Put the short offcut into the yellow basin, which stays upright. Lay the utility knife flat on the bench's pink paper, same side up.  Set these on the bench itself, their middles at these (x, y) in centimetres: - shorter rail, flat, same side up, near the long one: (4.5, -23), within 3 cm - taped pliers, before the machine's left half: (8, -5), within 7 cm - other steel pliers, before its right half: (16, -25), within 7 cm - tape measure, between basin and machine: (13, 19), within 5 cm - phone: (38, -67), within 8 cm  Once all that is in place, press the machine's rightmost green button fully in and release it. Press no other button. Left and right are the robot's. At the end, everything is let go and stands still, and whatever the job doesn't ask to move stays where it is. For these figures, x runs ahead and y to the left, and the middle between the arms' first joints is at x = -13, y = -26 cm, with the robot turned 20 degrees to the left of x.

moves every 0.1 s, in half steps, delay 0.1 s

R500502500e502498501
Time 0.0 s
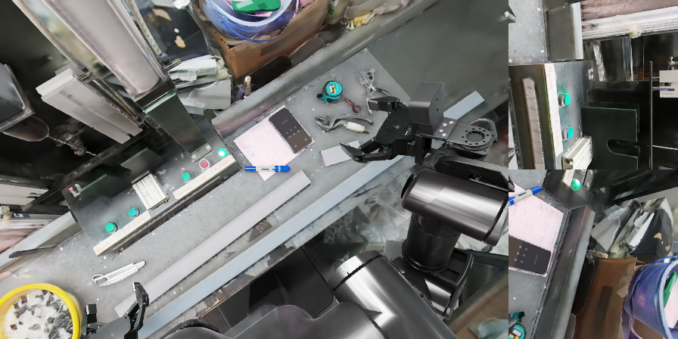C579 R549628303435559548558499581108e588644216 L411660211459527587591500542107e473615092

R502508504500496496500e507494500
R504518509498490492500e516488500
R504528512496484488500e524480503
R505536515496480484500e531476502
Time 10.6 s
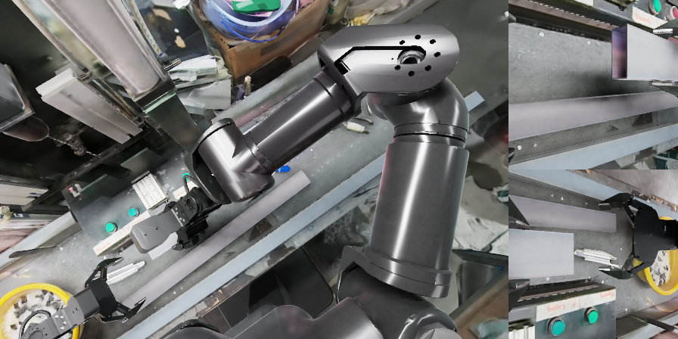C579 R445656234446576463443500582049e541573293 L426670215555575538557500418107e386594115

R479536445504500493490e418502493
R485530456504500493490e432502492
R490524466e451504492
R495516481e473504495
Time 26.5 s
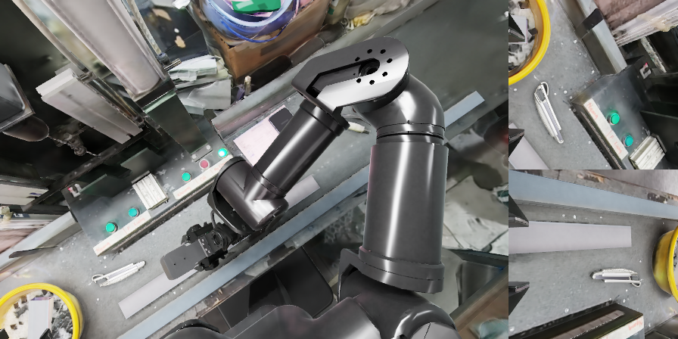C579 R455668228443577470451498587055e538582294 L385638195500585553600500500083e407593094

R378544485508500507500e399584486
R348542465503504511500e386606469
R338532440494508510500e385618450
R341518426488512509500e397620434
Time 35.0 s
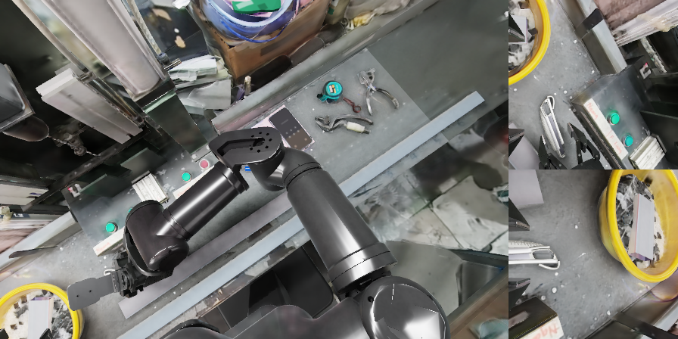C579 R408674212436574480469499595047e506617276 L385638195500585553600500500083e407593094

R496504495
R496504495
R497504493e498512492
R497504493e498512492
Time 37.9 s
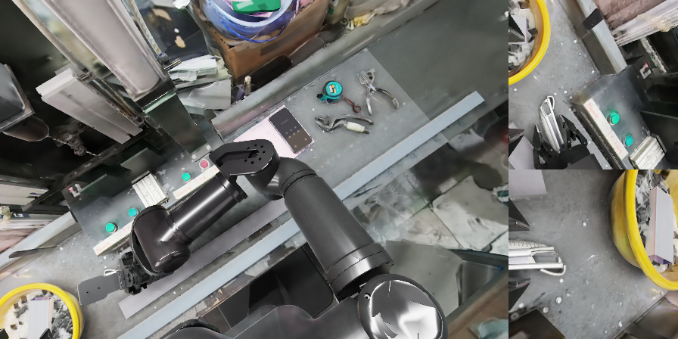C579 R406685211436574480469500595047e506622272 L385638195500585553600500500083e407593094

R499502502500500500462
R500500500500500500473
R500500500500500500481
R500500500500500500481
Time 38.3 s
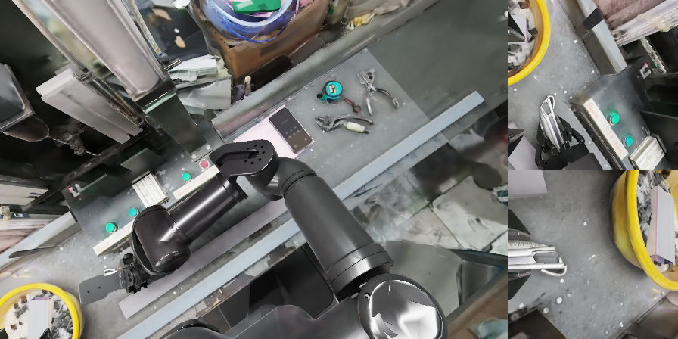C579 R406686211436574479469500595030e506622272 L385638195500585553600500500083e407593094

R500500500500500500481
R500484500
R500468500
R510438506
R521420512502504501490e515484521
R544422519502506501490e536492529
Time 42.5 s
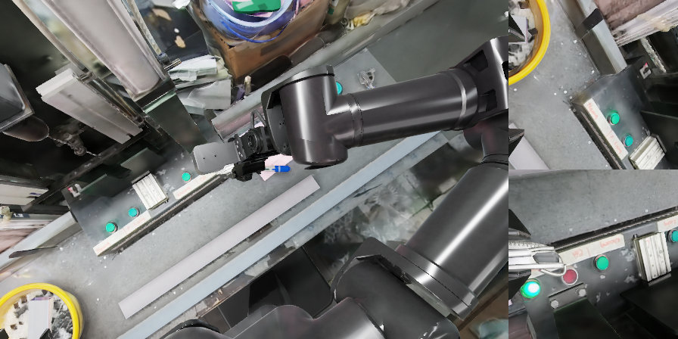C579 R488651287455589499476489597030e589576277 L385638195500585553600500500083e407593094

R583520571499530513490e591574414
R581532551496526514490e578584409
R573540530492524514490e563592407
R550536514491522518490e543600409
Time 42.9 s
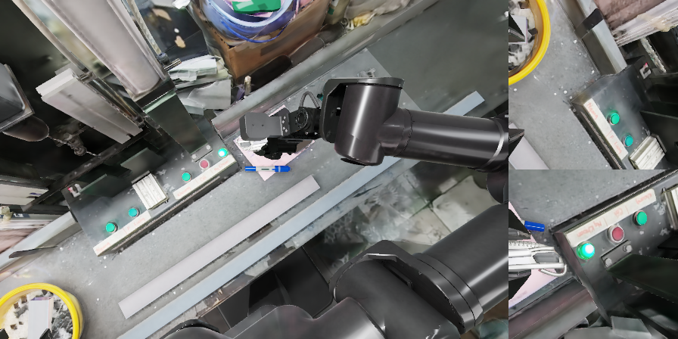C579 R504657298448585506496490599030e604591260 L385638195500585553600500500083e407593094

R533534503493518519490e526600413
R520538491491514518490e511596420
R503534483490510517490e497588431
R493530480491508515490e488578442
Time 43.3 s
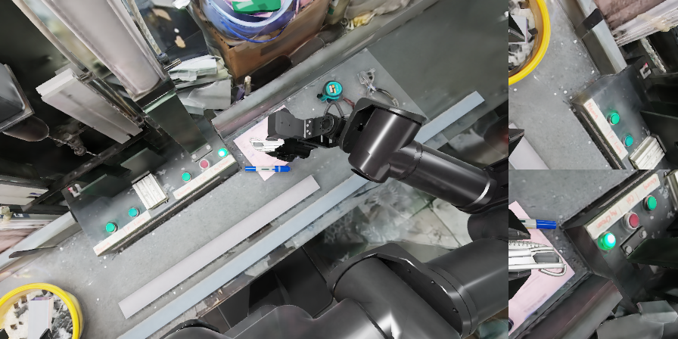C579 R509664298439579507507496600030e609609244 L385638195500585553600500500083e407593094

R489522484495506513490e485564451
R488516486497504510490e486546466
R489506491498500508490e491528480
R493502496e495512492
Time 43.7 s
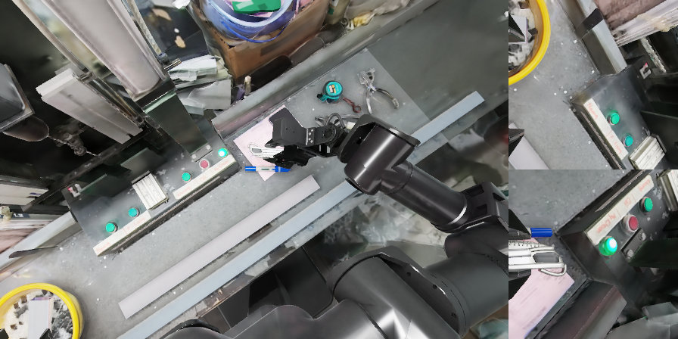C579 R507667294434575506509500600030e607619237 L385638195500585553600500500083e407593094

hold
hold
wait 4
R496508507
R490516513
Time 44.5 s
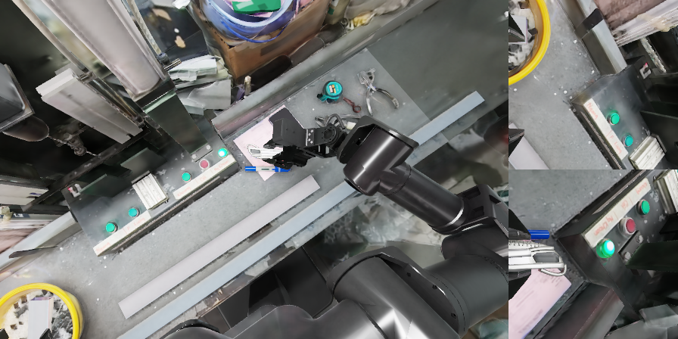C579 R507668295433574506509500600030e606621237 L385638195500585553600500500083e407593094

R489520519
R489520519
R489522519
R488520516
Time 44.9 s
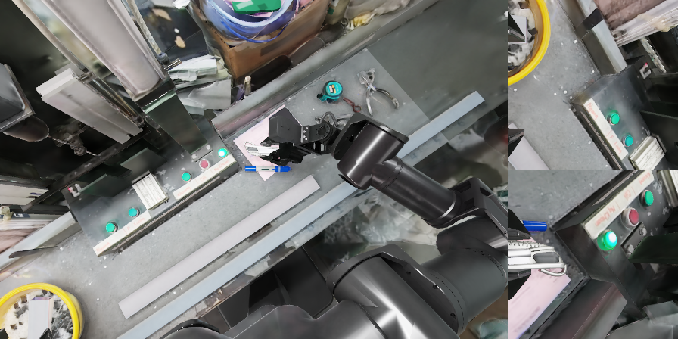C579 R504673299433574506509500600030e604622240 L385638195500585553600500500083e407593094

R487520518
R489520519
R489520519
R489520519
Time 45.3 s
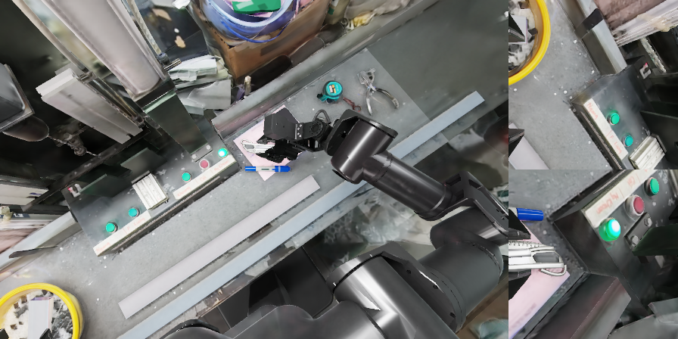C579 R502677302433574506509500600030e602623243 L385638195500585553600500500083e407593094

R488520521
R489518519
R493522512
R497526505
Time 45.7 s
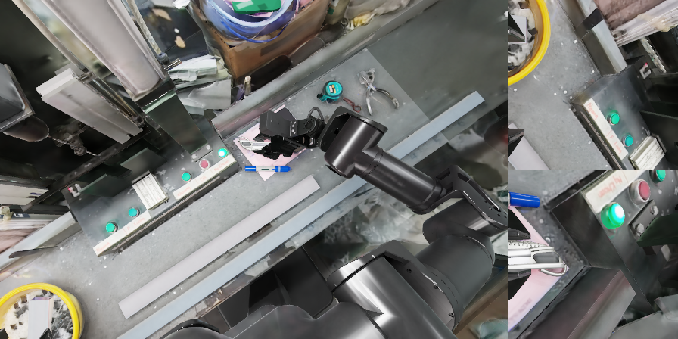C579 R500681305433574506509500600030e600624246 L385638195500585553600500500083e407593094

R502530501
R500520500
R500512500
R499506502
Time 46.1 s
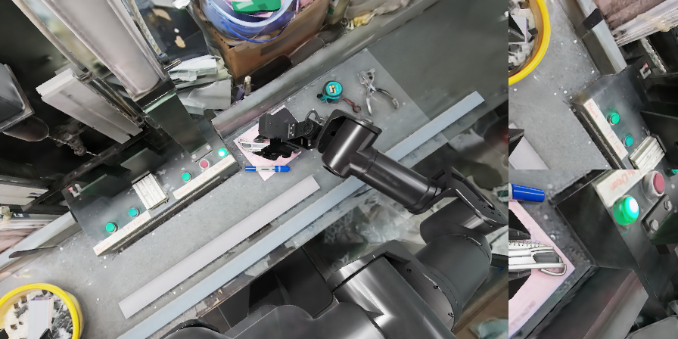C579 R500685305433574506509500600030e599625246 L385638195500585553600500500083e407593094

R502504501501502498516
R502504501501502498516
R500502500500500500513
hold
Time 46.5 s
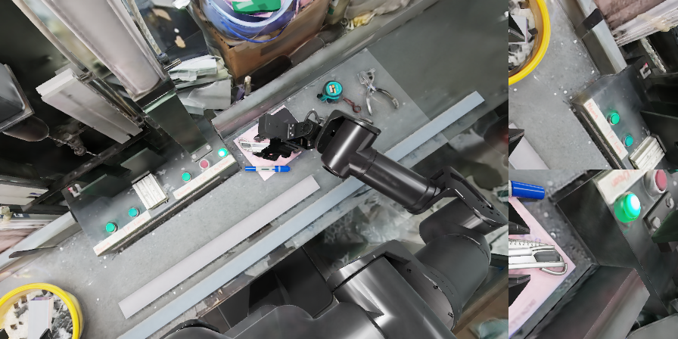C579 R500685305433574507509500600043e599626246 L385638195500585553600500500083e407593094

hold
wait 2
R501478498
R503456499
R525428508500500496524
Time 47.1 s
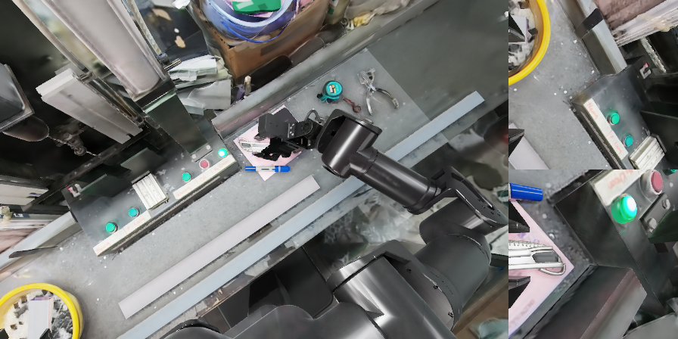C579 R501679305434574506510501600047e601623246 L385638195500585553600500500083e407593094

R552416515500500493524
R578418526502500492517
R595430529502500489505
R603438531500500488500
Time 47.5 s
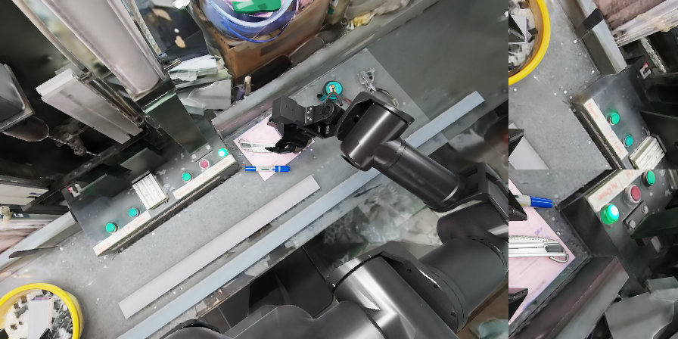C579 R514666309437577505509501600067e605617245 L385638195500585553600500500083e407593094

R602436533500500488500
R593444532500502488500
R581448528502502489500
R546472516
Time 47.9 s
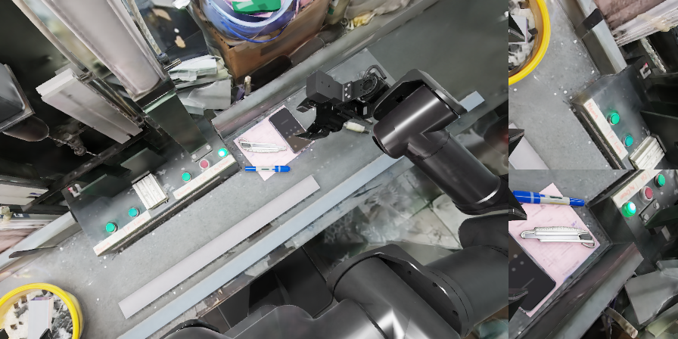C579 R532654314443582505509501600068e609611242 L385638195500585553600500500083e407593094

R516490508
hold
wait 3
R508502507e500502500
R532510528502500501500e499506497
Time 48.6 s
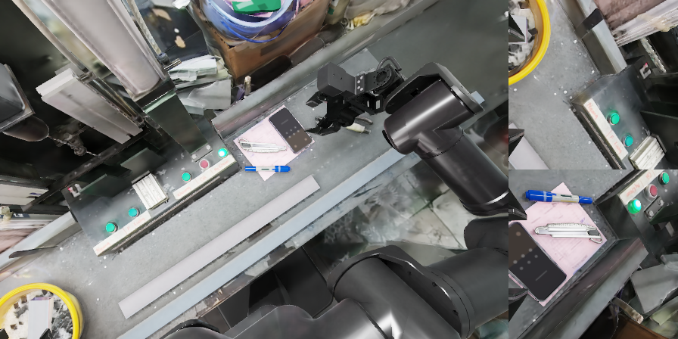C579 R536653316444582505509499600068e610610241 L385638195500585553600500500083e407593094

R562524551503502502500e497514493
R595540559504506500500e494520490
R618556552502504497500e494524487
R627568534498502492500e492524490
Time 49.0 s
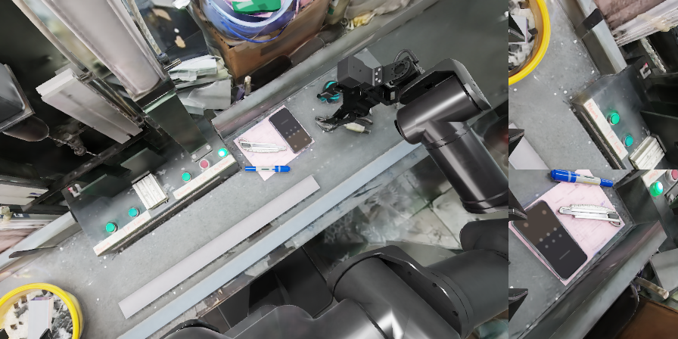C579 R552660325445583508509497600068e609612240 L385638195500585553600500500083e407593094

R622572515494502490500e493522491
R599564498493500491500e493518491
R562544493494500494500e496512495
R524518496e498506496
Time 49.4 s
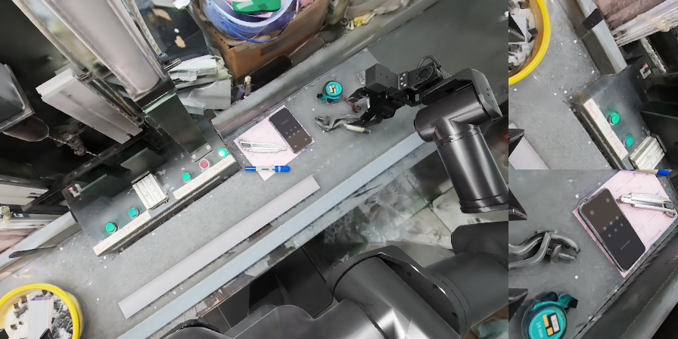C579 R572672326450587504509500600068e608615239 L385638195500585553600500500083e407593094

R503502499
hold
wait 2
R499512502
R499524502
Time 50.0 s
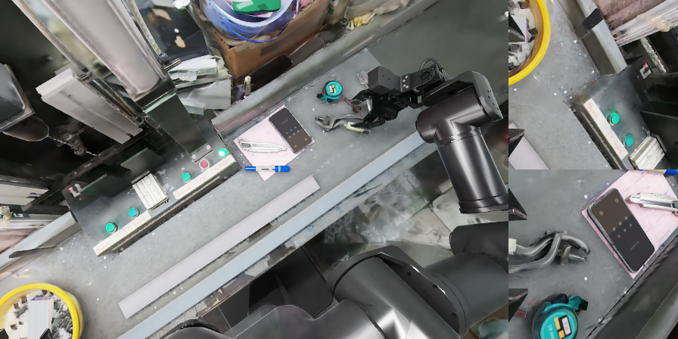C579 R572674326450587504508500600068e608616239 L385638195500585553600500500083e407593094

R500532500
R500532500
R500526500500498500500
R499526502
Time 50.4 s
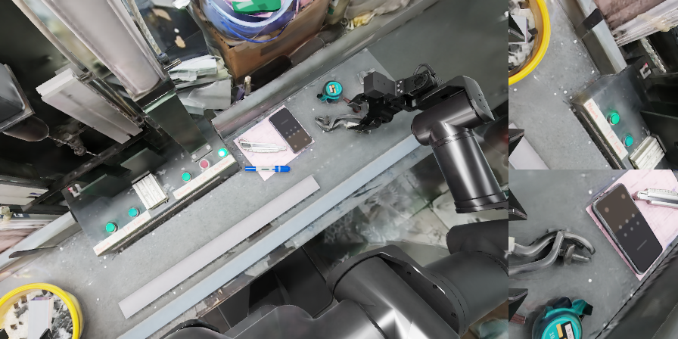C579 R572680326450587504508500600068e607617239 L385638195500585553600500500083e407593094

R499528502
R499528502
R499528502
R499524502
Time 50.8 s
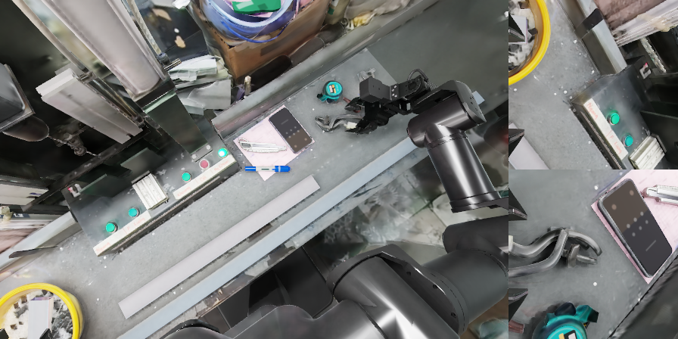C579 R572684326450587504507500600068e606618240 L385638195500585553600500500083e407593094

R499516502
R501510503
R501506503500498500460
R501502503500498500460
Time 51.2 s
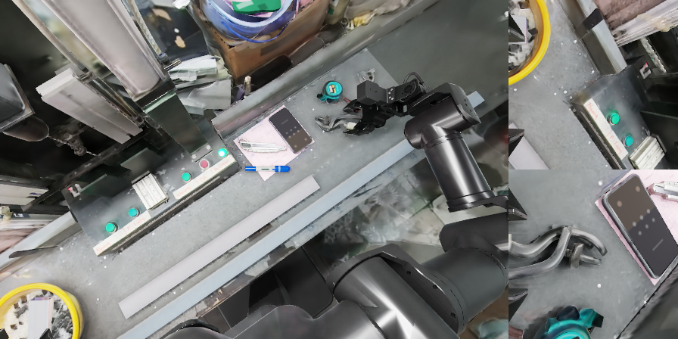C579 R572687326450587503507500600058e606619241 L385638195500585553600500500083e407593094

R501498503500500500469
R499498502500500500479
R499498502500500500479
R499498502500500500479
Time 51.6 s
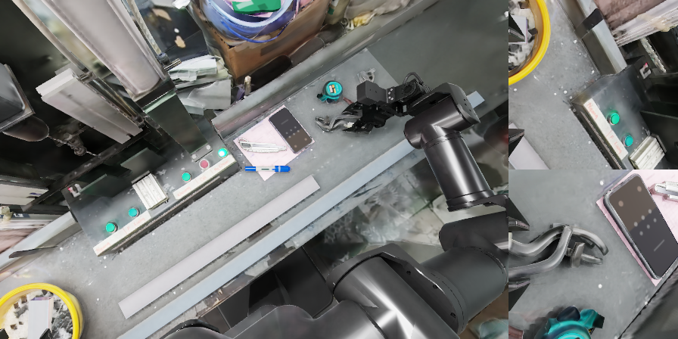C579 R572687326450587503507501600048e606619241 L385638195500585553600500500083e407593094

R499482502
R499466502
R499448502
R500438500
R500458500
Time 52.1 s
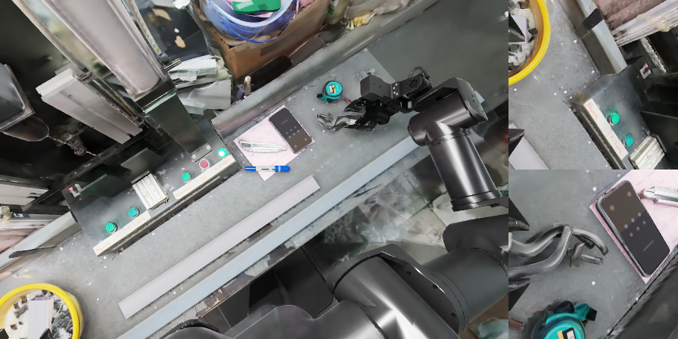C579 R572678326450587503507501600048e607617240 L385638195500585553600500500083e407593094

R499484502
hold
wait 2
R492496502502500501490e501500498
R474486512506504506490e501500498
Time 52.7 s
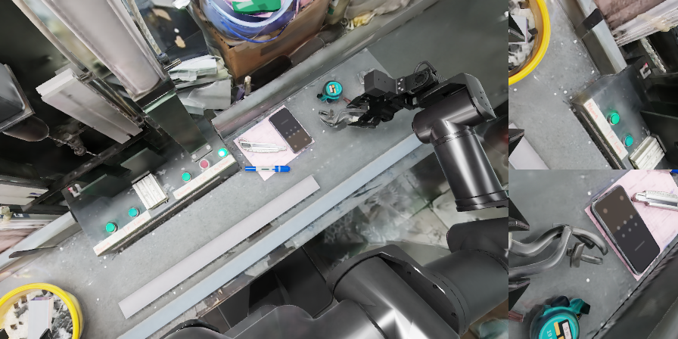C579 R571676327449586504508500600048e607616240 L385638195500585553600500500083e407593094

R447472522510508515490e500502500
R423458528513512522490e499502502
R403444530513514524490e499502502
R387434526511516528490e498504503
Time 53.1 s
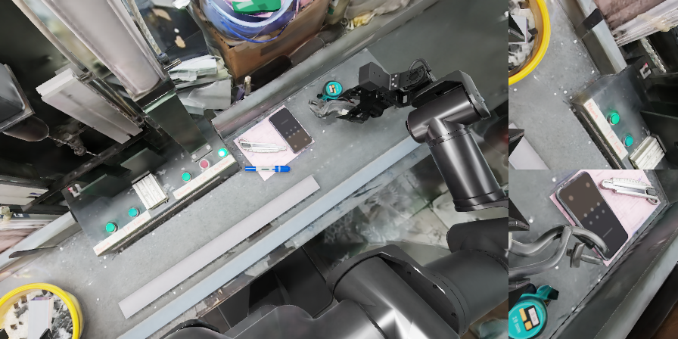C579 R557669332440579514516494598048e607617240 L385638195500585553600500500083e407593094

R374426516509516531490e497504505
R368426498505516531490e497504505
R367432477501514526490e497504505
R372440454495512520490e497504505
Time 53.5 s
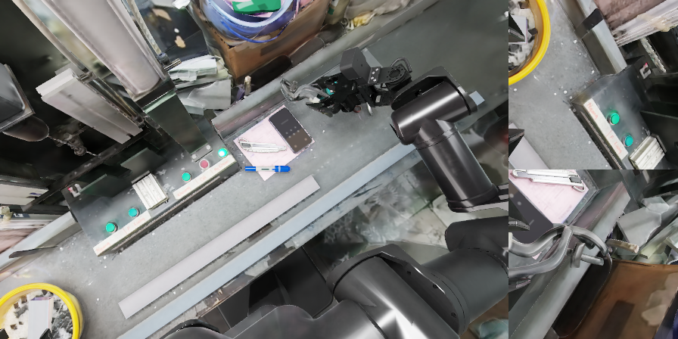C579 R532655333428564526531496595048e607617241 L385638195500585553600500500083e407593094

R377452429489508514490e497504505
R387464404489502507490e497504505
R401478385489496498490e495504504
R420490368489492491490e497504505
